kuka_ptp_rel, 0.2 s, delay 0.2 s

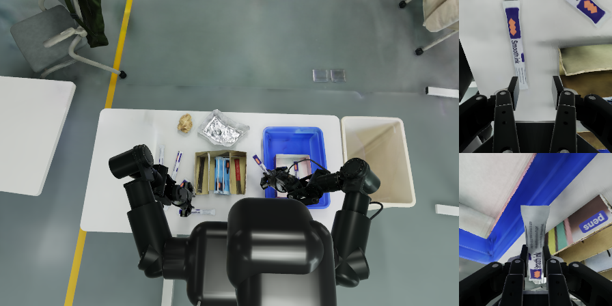R joints 78 -18 -35 100 -68 -4 -37, 327 -96 138, 42 27 -87, -59 80 -4, 20. L joints -89 23 61 -111 111 -6 12, 197 218 114, 3 -17 -98, 100 -1 3, 42. Camera 34 57 1351, 30 1 -95, 4 -100 0

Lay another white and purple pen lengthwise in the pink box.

R: PTP_REL {A1 -3.43, A2 -3.81, A3 -1.19, A4 -0.34, A5 3.76, A6 -9.06, A7 1.64}
R: GRIP(0.0)
L: PTP_REL {A1 0.13, A2 -0.14, A3 -0.03, A4 0.43, A5 -0.06, A6 -0.16, A7 -0.70}
L: GRIP(42.2)
